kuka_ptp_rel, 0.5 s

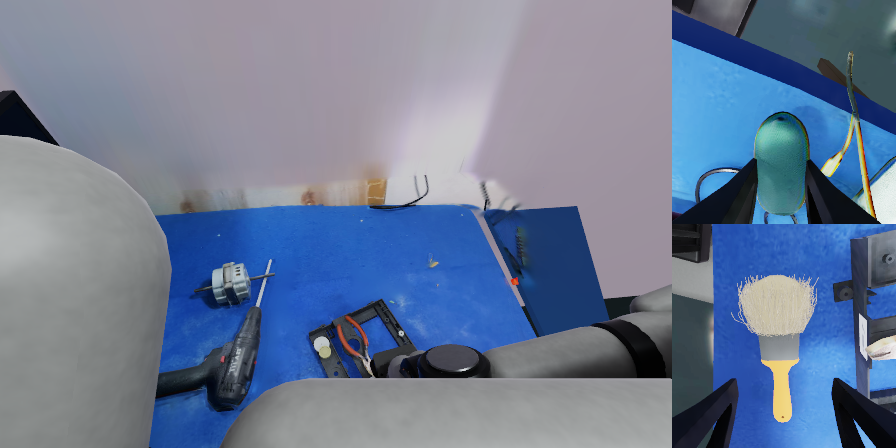R joints -36 39 -101 -135 -35 81 -49, 215 -36 72, 0 0 -100, 96 26 0, 59. L joints -41 96 -98 -103 -72 -14 -9, 133 420 40, 0 -1 -100, -49 87 -1, 29. Torso joints 638. Base. Camera 62 61 643, 69 0 -73, 0 -100 0

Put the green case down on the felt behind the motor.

R: GRIP(60.6)
L: PTP_REL {A1 -3.85, A2 4.57, A3 -0.49, A4 -3.25, A5 -1.00, A6 -3.18, A7 -0.71}
L: GRIP(14.4)
